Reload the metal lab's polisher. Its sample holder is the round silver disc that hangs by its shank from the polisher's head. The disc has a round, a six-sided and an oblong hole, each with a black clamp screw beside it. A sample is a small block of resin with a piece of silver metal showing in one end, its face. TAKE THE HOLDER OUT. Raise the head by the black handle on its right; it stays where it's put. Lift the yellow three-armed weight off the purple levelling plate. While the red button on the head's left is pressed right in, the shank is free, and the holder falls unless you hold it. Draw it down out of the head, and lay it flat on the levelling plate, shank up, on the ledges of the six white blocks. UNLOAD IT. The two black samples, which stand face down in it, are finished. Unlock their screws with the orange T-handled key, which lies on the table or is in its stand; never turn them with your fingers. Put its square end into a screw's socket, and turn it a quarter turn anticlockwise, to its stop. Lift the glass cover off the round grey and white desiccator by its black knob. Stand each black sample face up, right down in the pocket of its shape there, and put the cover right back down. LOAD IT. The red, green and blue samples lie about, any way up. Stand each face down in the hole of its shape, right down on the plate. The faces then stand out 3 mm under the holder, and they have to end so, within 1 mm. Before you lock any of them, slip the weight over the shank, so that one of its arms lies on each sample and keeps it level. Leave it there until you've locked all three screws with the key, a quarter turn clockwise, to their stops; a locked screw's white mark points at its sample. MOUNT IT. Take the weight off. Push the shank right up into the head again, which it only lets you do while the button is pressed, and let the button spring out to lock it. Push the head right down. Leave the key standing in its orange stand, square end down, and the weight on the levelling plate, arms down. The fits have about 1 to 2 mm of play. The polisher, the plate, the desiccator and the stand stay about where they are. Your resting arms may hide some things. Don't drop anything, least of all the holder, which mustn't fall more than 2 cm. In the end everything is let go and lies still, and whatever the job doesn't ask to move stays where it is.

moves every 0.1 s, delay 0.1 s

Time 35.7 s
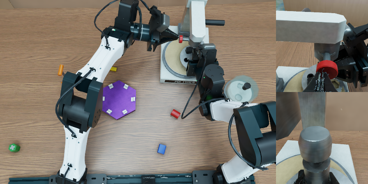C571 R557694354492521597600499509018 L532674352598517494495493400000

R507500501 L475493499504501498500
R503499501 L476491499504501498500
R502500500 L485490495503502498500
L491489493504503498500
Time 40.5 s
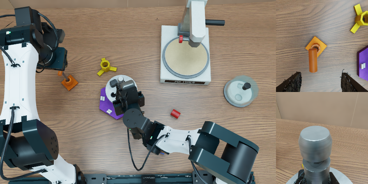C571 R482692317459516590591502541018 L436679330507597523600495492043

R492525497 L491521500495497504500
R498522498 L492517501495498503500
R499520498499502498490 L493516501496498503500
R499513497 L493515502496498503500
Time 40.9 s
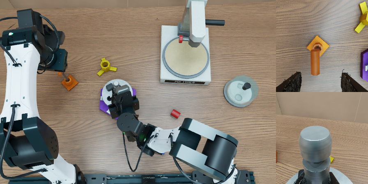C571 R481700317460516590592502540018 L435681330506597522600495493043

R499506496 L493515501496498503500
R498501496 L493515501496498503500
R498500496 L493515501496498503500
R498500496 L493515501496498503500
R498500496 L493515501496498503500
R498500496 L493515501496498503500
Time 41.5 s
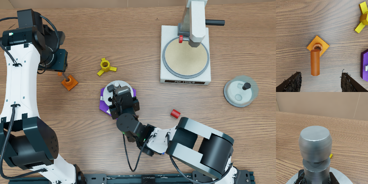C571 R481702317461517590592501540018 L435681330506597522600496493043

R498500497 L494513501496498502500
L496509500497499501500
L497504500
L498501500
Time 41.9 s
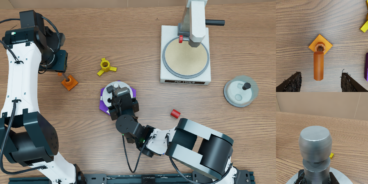C571 R481701316461517590592501540018 L434684330504598519600497494043

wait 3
R497500498
R495500497
R496500497
R499501499
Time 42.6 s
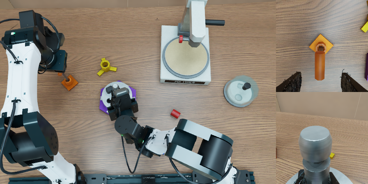C571 R479701316460516590592502540018 L434684330504598519600497495043

R501502500
R501503501
R501503501
R501503500
R501503500
R501502501
R501502500
R501502500
R501502500
R501502500
R501502500
R501502500
R501502500
R501502500
R501502500
R501502500
R501502500
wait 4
R501504500
R501507500499500499490
R501508500
R501507500499500498490
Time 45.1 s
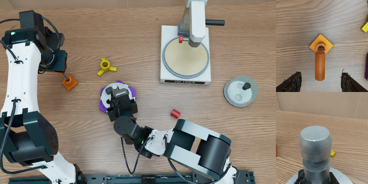C571 R480703315461518590592501539018 L434684330504598519600497495043

R501507500
R501507500
R501508500499500498490
R501507500
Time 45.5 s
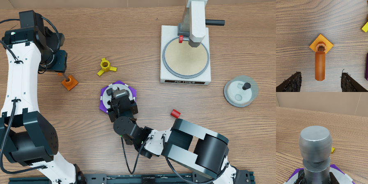C571 R480706315462520590592499539018 L434684330504598519600497495043

R500505500
R501508500499500498490
R501511500499500497490
R501513500499499497490
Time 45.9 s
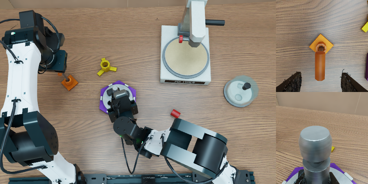C571 R480706315462520590592499539018 L434684330504598519600497495043

R502515499499499496490
R502518499498499495490
R502520499498499494490
R503522498497499494490
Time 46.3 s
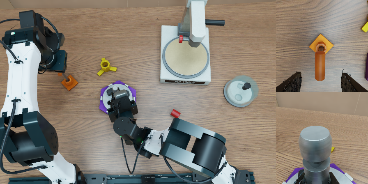C571 R480706315462519591592500538018 L434684330504598519600497495043

R500500500500500500490
hold
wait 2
R501501501500500500525 L500504501495500501500
R501501501500500500525 L499508501490500501500
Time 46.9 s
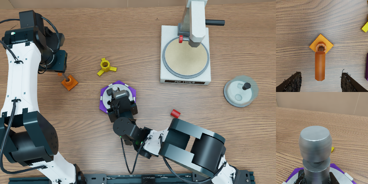C571 R480706315463518591592500538022 L433685330504598518600497495043

R500502500500500499519 L498515502487500502500
R500503499 L499518504487501502500
R503497494500500500500 L499516503492500502500
R505491489500500501500 L501513503496500502500
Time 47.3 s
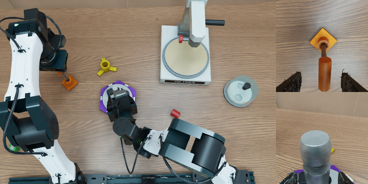C571 R480705316463517591593500537042 L432692331503600502600497496043

R514490478498500501500 L503506501
R523491469496501501500 L503505500
R541494473491506502500 L504505500
R555496481487511503500 L505505498
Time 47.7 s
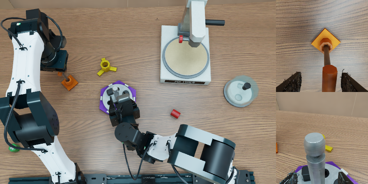C571 R485702308464521591593501536042 L431693331502600503600498496043

R571493494482518507508 L505505497
R578492504479521511508 L505505497
R582491510478524514500 L505505497
R581494511478524515500 L505505497
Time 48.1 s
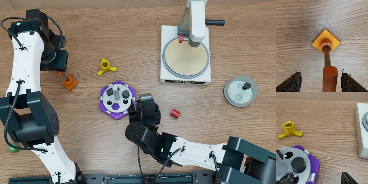C571 R510698309485540590599506514049 L431693331502600502600498495043

R576498508477522515500 L505504498
R573499508477521515500 L504502499
R568496508477520515500 L502501499
R564492509477519515500
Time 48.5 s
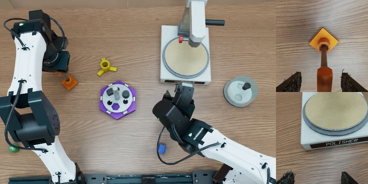C571 R540696312507561579597513481049 L432694331502600501600498495043

R562492509477518514500
R561493508477517514500
R561493507477516513500
R561495508476515512500
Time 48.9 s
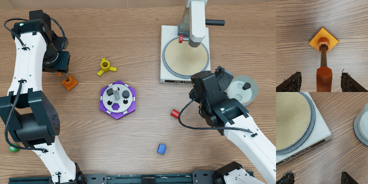C571 R567691316520579558584516448049 L432694331502600501600498495043

R561498508475514512500
R562498509476514512500
R555503509479511511500
R549509510482509510500
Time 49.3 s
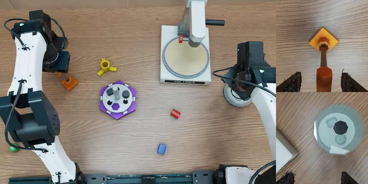C571 R591688319522593529567507426049 L432694331502600501600498495043

R532520507487504508500
R521528505491501506500
R507528501494498505500
R502525502496497504500
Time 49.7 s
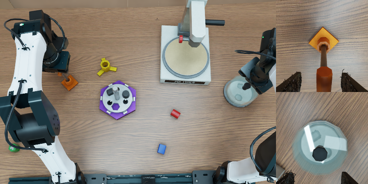C571 R601693322520596519561503420049 L432694331502600501600498495043

R498519498496497504500
R496517494495497504500
R496516492495498504500
R496516492495498504500
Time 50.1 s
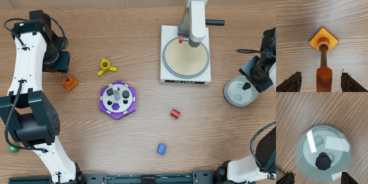C571 R602694324520596520561504421049 L432694331502600501600498495043

R496516492495498503500
R496516491495498503500
R496516491494498503500
R496515491494497503500
R497515491495497503500
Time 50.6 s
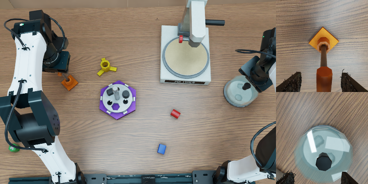C571 R602694324520596520561504421049 L432694331502600501600498495043

R496515491495498503500
R496515491494498503500
R496514491494498503500
R496514492495498503500
R497514492495498503500
R496514491494498503500
R496514491494498503500
R496514492495498503500
R496514492495498503500
R497514491495498503500
R497514491494498503500
R496514491494498503500
R496514491495498503500
R496514492495498503500
R496514491494498503500
R496514491495498503500
R498516493495502503500 L500500500501500500460
R499517493495506504500 L500500500501500500460
R501524494496512504500 L500499500501500500480
R502528494496516504500 L500498500500500500487
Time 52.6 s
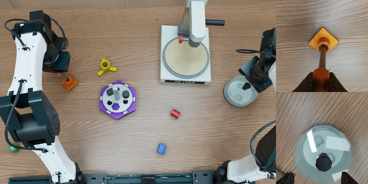C571 R602696324520596519558504419049 L432694331502600501600498495014

R503533493496515504500 L500498500500500500487
R503538489494512504500 L500498500501500500487
R503536488493507503500
R502532488493504503500
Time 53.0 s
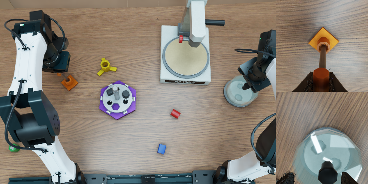C571 R603702326520596518547506412049 L432694331502600501600498495014

R501525488494502502500 L500489503
R500522488494501502500 L499480505503500500490
R499518488494501502500 L499467507504500501490
R499517488494501502500 L499460507504500501490
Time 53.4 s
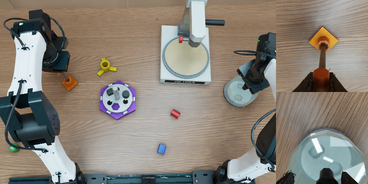C571 R604705326520596517546506412049 L432691330502600500600498495014

R499516488495501502500 L500455505505501501490
R499516488495501502500 L502455504506502501490
R499516488494501502500 L515462500506509501490
R499515488494500502500 L527467498507516501490
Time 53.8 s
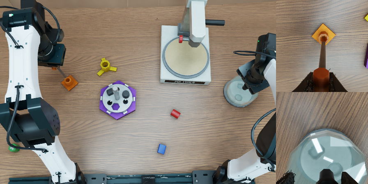C571 R604705326520596517546506411049 L433679330501600503600499494014

R499515489495500502500 L548476492505528501490
R499515489495500502500 L562477488505537501490
R499515488494500502500 L572483484503544501490
R499515488494500502500 L575489483502548501490
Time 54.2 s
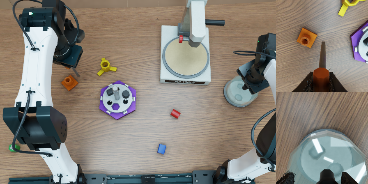C571 R604705326520596518546506411049 L453675328502600504592500461014

R499515488494500502500 L571494484501547501490
R499515488494500502500 L568495485501546501490
R499515488494500502500 L553500490501538500490
R499515488494500502500 L541507493501531500490
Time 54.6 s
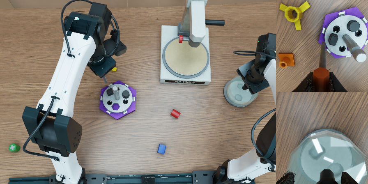C571 R604706325520596517546506411049 L476676322502600501563499422014

R499513489495500502500 L522516498500519500490
R499508493497500501500 L509523499498511501490
R498503497 L502521499497506501490
R498502498 L501517499497504501490
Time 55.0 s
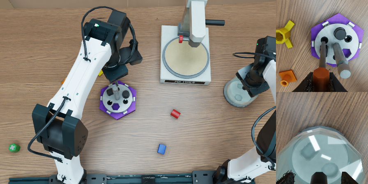C571 R604708323519597513545503411049 L481682322502600500551499414014

R498501498 L501510500498503500490
R498502498 L502506500
R498502498 L502504501
R499501498 L502503501
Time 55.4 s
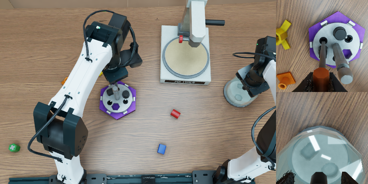C571 R604709323519597513545503411049 L481684322502600499551499414014

R499501498 L502503501
R499501498 L502503501
R499501498 L502503501
R499501498 L501503501
R498501498 L501502501
R499501499
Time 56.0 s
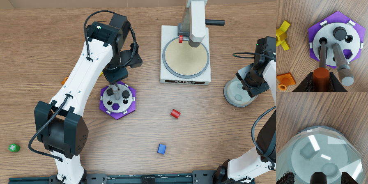C571 R604709323519597513545503411049 L481685322502600499549498413014

hold
hold
L500502500
L499504500
L498506499
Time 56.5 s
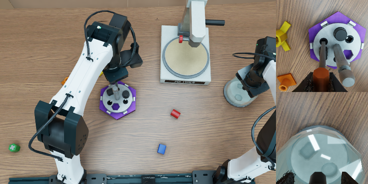C571 R604709323519597513545503411049 L481686322502600499549499413014

L498506499
L498503499
L498501499
L498500499
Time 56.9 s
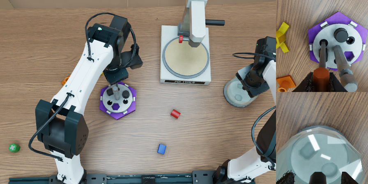C571 R604709323519597513545503411049 L481687322501600499549498413014

hold
hold
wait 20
L500501500
L499505500500500500490
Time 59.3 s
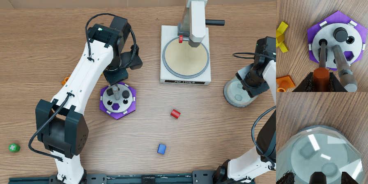C571 R604709323519597513545503411049 L481688322501600499549498413014

L499506499
L499506499
L499506500
L500504500
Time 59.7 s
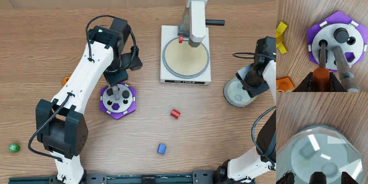C571 R604709323519597513545503411049 L481690322501600499549498413014

L500503500
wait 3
L498512496495500502490
L497523492492500503490
L497523492492489503490
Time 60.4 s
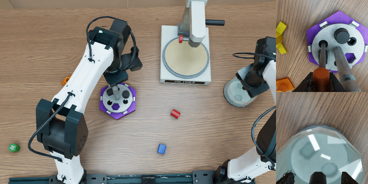C571 R604709323519597513545503411049 L481691322501600498549498413014

L498521492492478504490
L498521492493464504490
L498521492493455504490
L498521491493447505490
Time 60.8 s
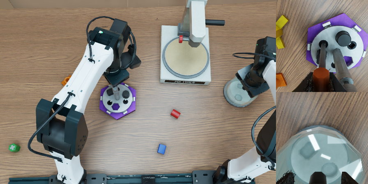C571 R604709323519597513545503411049 L481691322501600499569499427014

L498521491493442505490
L498521492493438505490
L499521492493435506490
L499521492493434506490
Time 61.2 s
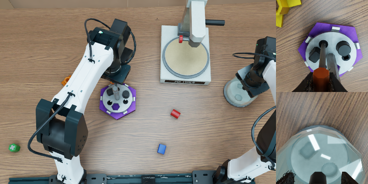C571 R604709323519597513545503411049 L482691321501600500597499475014

L500521493493434506490
L500521494493438506490
L501520494493441506490
L501520495493446506490
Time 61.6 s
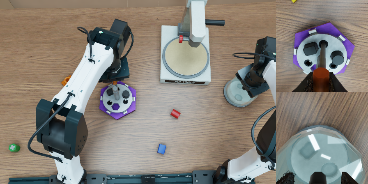C571 R604709323519597513545503411049 L482691321500600501594499534014

L501520495493451506490
L501520495492465505490
L501520495492478505490
L501521495492488504490
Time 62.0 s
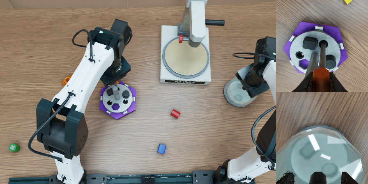C571 R604709323519597513545503411049 L482691322500600500576500565014

L501520496492493504490
L501520496492495504490
L501521496492496504490
L501520496492496504490
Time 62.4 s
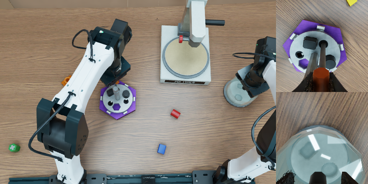C571 R604709323519597513545503411049 L482691322499600500574500567014

L501520496492496504490
L501521496492496504490
L501520496493497504490
L501521496492497504490
L501520496492497504490
L501520496493497504490
L501520496493497504490
L501520496492497504490
L501520496492497504490
L501521496493497504490
L501520496493497504490
L501520496492497504490
R499499499499500500500 L501520496493497504490
R498498499 L501520496493497504490
R499497500 L501521496492497504490
R500497501 L501520496492497504490
R501497502 L501520496493497504490
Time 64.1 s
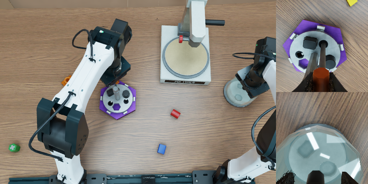C571 R603709322519598512545502411049 L482691322499600500574500568014

R501497502 L501520496493497504490
R501497502 L501520496493497504490
R501497502 L501521496493497504490
R501497502 L501520496493497504490
R501497502 L501520496493497503490
R501497502 L500520496493497503490
